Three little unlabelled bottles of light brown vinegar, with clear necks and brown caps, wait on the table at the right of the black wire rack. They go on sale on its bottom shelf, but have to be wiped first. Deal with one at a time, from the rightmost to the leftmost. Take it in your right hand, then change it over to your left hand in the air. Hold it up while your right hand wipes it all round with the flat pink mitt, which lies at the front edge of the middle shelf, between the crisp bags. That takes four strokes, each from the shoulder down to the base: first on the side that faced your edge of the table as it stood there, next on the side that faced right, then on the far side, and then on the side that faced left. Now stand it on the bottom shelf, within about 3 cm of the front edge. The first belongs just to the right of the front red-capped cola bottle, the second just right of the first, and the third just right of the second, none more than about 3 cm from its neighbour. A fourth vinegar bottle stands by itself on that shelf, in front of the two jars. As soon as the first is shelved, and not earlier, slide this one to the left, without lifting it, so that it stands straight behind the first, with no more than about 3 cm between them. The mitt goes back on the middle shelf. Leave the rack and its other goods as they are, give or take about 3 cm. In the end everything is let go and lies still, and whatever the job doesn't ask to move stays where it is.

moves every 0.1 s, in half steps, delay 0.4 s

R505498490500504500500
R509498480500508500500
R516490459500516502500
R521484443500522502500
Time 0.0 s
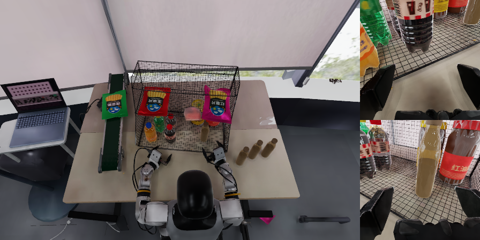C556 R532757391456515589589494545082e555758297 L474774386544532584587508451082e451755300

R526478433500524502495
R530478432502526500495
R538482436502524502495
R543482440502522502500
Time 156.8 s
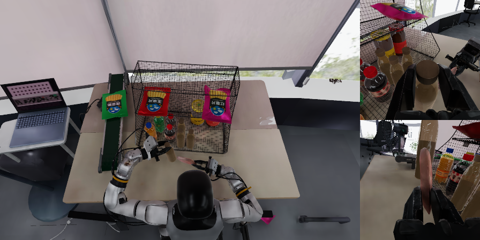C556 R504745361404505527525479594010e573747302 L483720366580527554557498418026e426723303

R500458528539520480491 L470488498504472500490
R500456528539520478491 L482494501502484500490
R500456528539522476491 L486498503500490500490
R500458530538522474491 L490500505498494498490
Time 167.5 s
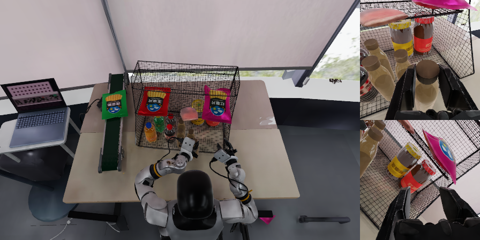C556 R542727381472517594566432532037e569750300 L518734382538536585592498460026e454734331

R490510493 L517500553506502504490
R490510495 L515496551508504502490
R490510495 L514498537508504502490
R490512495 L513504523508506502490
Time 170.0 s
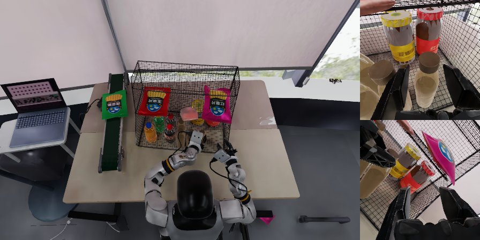C556 R542726381472517594566432532037e568751301 L521742392531537588594501466043e461735333

R490512493 L484486467
R488510493 L482488473
R488510495e488508497 L488490473
R490510495e488508497 L491494477
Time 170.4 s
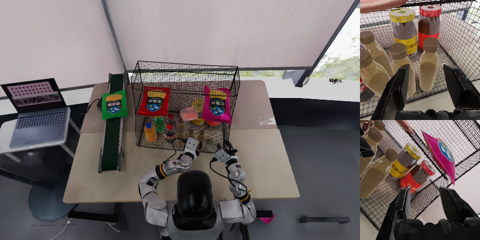C556 R542726381472517594566432532037e568751301 L516739384532536588594501465043e455737330

R490510495 L495498482
R490510495496496498500 L495498486
R490510495496496500500 L493498486
R488510495496496500500 L491498483
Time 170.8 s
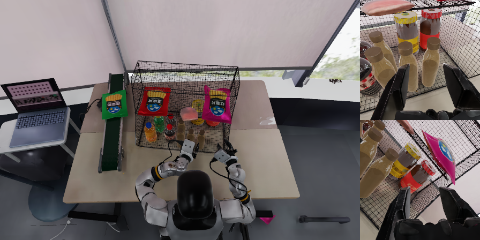C556 R542726380472517594566432532037e567752301 L512737381532535588594501465043e452737329

R488510495496496500500 L495498484
R488512495496496500500 L499500486
R488512493494494500500 L503502490
R488512493496494500500 L502504492
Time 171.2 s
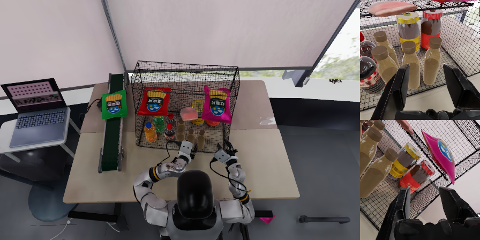C556 R542726381472517595566432532037e566752301 L510736379533535588594500465043e450736328

R488512493496494500500 L504506494
R486512495496494502500 L504506494
R488512495494496502500 L504506494
R488512495494496502500 L504506494
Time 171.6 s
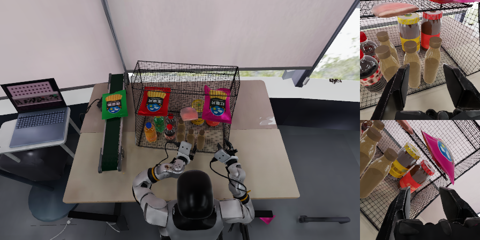C556 R543726381472517595566431532037e566752301 L510735378533535588594500465043e449736327

R488512495494496500500 L504506494
R484512493496494500500 L504506494
R484512493496494500500 L504504494
R484510493496494500500 L502502496
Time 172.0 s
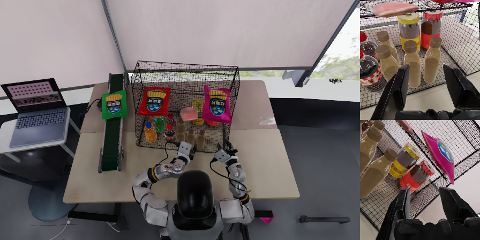C556 R543726381473517595566432531037e566752301 L510735378533535588594500465043e449736327

R486510493496494500500
R486512493496494500500
R486512493496494500500
R486512493496494500500
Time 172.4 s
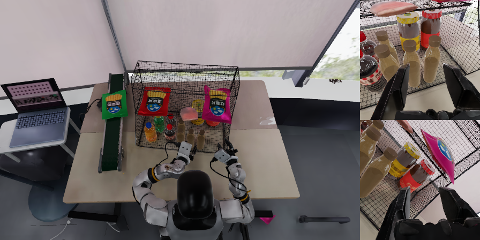C556 R543726381473517595566432531037e566752301 L510736378533535587593501464043e449736327

R486512495496494500500
R488512495496496500500
R488512495494496502500
R488512495494496502500
R488512493494496500500
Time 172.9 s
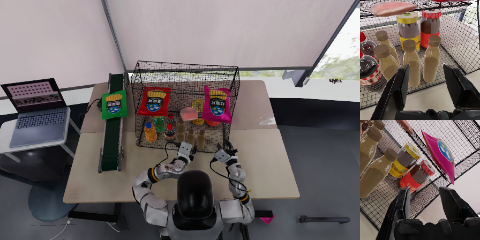C556 R542726381472517595565431532037e566752301 L510736378533535587593501464043e449736327

R486512493496494500500
R484512493496494500500
R486512493496494500500
R488512495496494500500
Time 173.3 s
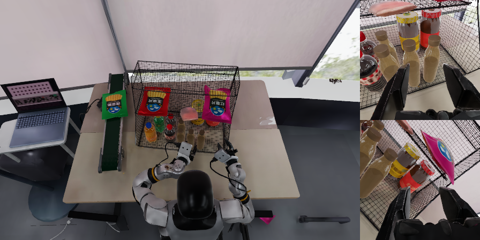C556 R543726381472517595566432532037e566752301 L510736378533535587593501464043e449736327

done
